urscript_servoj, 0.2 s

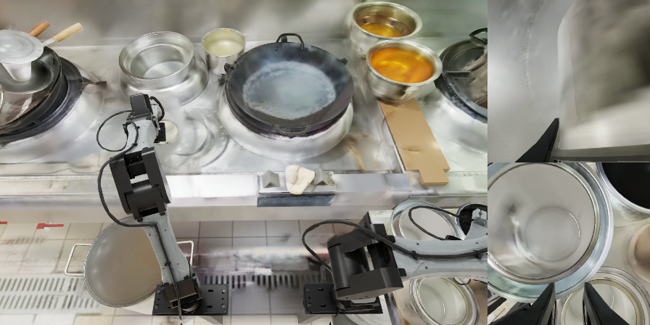R joints -89 68 64 -73 -23 -58, 68 -431 186, 39 -21 -89, -48 -88 0, 24. L joints 17 124 100 -31 -7 11, 524 391 95, 51 28 -81, 20 -96 -21, 12. Camera -111 40 859, 56 2 -83, -1 -100 -3
servoj([-1.5602, 1.1823, 1.1206, -1.2703, -0.3993, -1.0073]) # right
rq_move(194) # right
servoj([0.3004, 2.1643, 1.7438, -0.5400, -0.1257, 0.1937]) # left
rq_move(224) # left

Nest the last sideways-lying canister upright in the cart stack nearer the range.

servoj([-1.3738, 1.1700, 1.1556, -1.2181, -0.3131, -0.8740]) # right
rq_move(189) # right
servoj([0.2694, 2.0375, 1.7564, -0.6390, -0.0864, 0.0692]) # left
rq_move(255) # left
